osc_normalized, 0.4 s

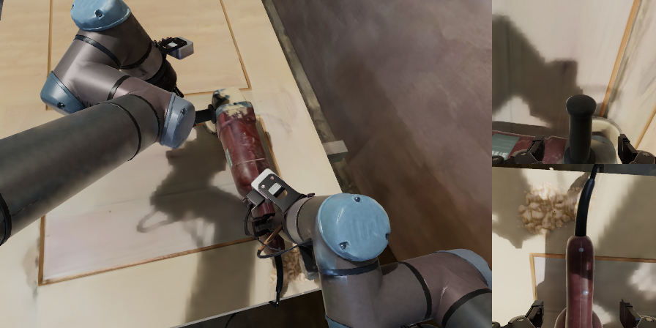R 306 -192 116, 43 2 -90, -6 100 0, 83. L 587 -64 131, 6 -42 -91, 99 15 -1, 82. Camera 79 6 753, 48 -23 -85, -25 -96 12

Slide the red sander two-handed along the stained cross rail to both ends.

[0.032, 0.000, -0.057, 0.004, 0.008, 0.000, -0.52, 0.006, -0.027, -0.053, -0.001, -0.006, 0.000, -0.38]
